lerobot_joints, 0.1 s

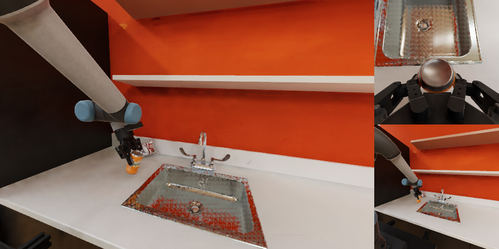R joints -178 -73 112 -127 -116 94, 523 47 107, 0 -44 -90, -100 2 0, 53. Camera 19 -328 385, 95 26 -17, 27 -96 5
{"j1.pos": -177.7, "j2.pos": -73.0, "j3.pos": 111.8, "j4.pos": -127.4, "j5.pos": -116.0, "j6.pos": 93.6, "grip.pos": 62}

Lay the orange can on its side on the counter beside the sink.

{"j1.pos": -174.9, "j2.pos": -75.1, "j3.pos": 110.6, "j4.pos": -123.4, "j5.pos": -112.8, "j6.pos": 95.3, "grip.pos": 15}
